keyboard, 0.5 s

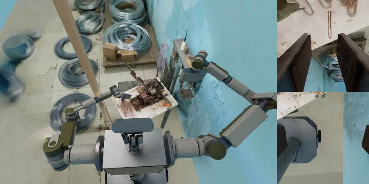R 341 891 626, 0 100 2, 100 0 4, 84. L -127 1317 814, 11 83 54, -98 0 19, 26. Camera 1393, 0 84 54, 100 0 0

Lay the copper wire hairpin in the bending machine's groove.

L> a6 f30 w19 q3 x6
